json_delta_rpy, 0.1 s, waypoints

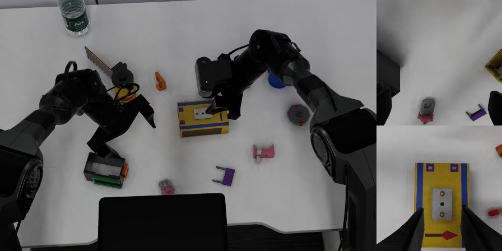R 385 -59 90, -3 48 -87, 100 7 0, 34. L 312 107 81, -5 -35 -94, 59 -76 25, 89. Camera -193 17 1144, 45 -2 -89, -5 -100 0

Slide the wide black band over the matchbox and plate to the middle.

{"right": {"position": {"x": -0.1, "y": 0.0, "z": -0.1}, "rotation": {"roll": -0.2, "pitch": -0.1, "yaw": -0.6}, "grip": 0.33}, "left": {"position": {"x": -8.7, "y": 10.9, "z": 0.0}, "rotation": {"roll": 5.1, "pitch": -6.5, "yaw": -10.8}}}
